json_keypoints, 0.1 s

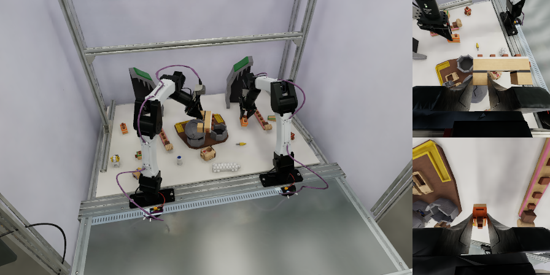R 395 -230 81, 24 20 -95, -2 -98 -21, 31. L 292 27 219, -23 -83 -51, -97 25 2, 31. Camera -687 178 999, 72 -13 -69, -18 -98 0
{"right": {"points": [366.8, -254.2, 194.7, 395.9, -204.8, 86.2, 394.9, -254.8, 75.3]}, "left": {"points": [319.0, 126.9, 279.7, 267.2, 33.4, 219.5, 316.7, 20.6, 218.5]}}

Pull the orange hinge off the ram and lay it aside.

{"right": {"points": [396.2, -256.7, 188.7, 410.0, -238.2, 70.5, 405.9, -257.6, 68.6]}, "left": {"points": [319.0, 126.9, 279.6, 282.2, 29.5, 219.0, 301.6, 24.6, 218.6]}}
